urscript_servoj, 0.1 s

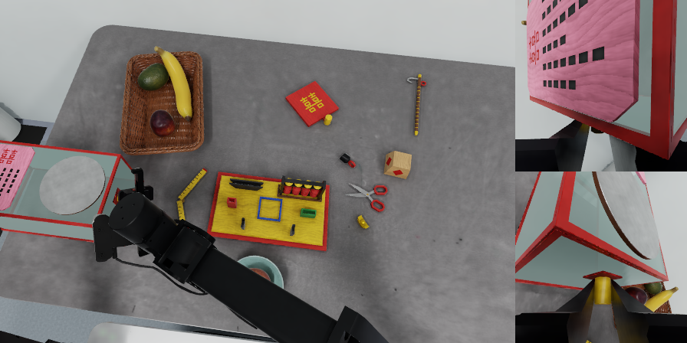R joints 65 135 114 -10 8 -49, 312 281 149, 48 70 -53, 74 0 67, 16. L joints 58 115 96 -67 47 155, 315 574 147, 64 -33 -70, -74 1 -67, 16. Camera 144 5 765, 38 4 -92, 11 -99 0
servoj([1.1274, 2.3512, 1.9870, -0.1825, 0.1467, -0.8496]) # right
rq_move(209) # right
servoj([1.0132, 2.0064, 1.6720, -1.1623, 0.8198, 2.7059]) # left
rq_move(209) # left

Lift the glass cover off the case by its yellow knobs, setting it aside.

servoj([1.1281, 2.3762, 1.9231, -0.0729, 0.1687, -0.8724]) # right
rq_move(255) # right
servoj([1.0162, 2.0196, 1.5998, -1.0578, 0.8513, 2.7060]) # left
rq_move(255) # left
